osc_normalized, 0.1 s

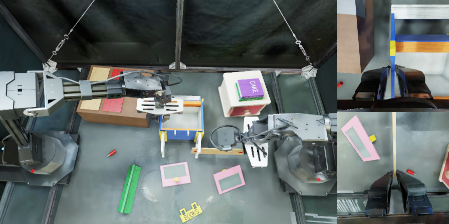R 31 -239 104, -2 0 -100, 100 0 -2, 3. L 138 53 88, 0 0 -100, 0 -100 0, 5. Camera -154 8 792, 42 3 -91, 3 -100 -1

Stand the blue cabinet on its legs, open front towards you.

[0.000, 0.016, -0.003, 0.000, 0.000, 0.000, 1.00, 0.000, 0.000, 0.000, 0.000, 0.000, 0.000, 1.00]
